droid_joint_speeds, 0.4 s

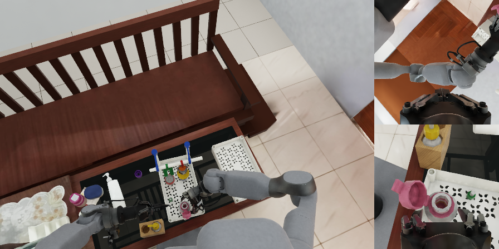R joints -5 64 -75 84 18 -15 -40, 290 71 59, -23 45 -86, 89 46 0, 70. L joints 53 -6 31 -107 90 10 -64, 250 138 369, 16 -99 -1, 70 12 -71, 0. Camera 65 52 1461, 44 -1 -90, -3 -100 -1

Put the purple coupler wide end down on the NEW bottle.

[0.02, -0.02, 0.01, 0.03, 0.01, -0.01, -0.01, 0.15, 0.01, 0.00, 0.00, 0.04, 0.02, 0.04, 0.05, 0.54]
